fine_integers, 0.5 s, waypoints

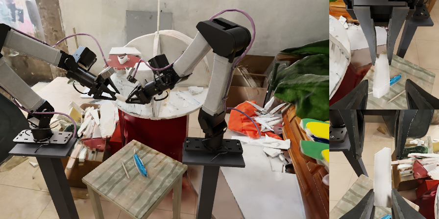R 162 15 706, 1 87 -49, 100 -1 -1, 17. L 157 71 726, -4 -84 -53, -100 3 4, 43. Camera -647 -187 1158, 85 6 -52, 7 -100 0
16198,1537,70554,-15936,-15624,-9175,1712,15744,7119,72614,15944,-16026,8403,4284

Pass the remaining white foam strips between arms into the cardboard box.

16197,1535,70551,-15936,-15624,-9174,0,16263,7010,72489,16121,-16102,8566,4422
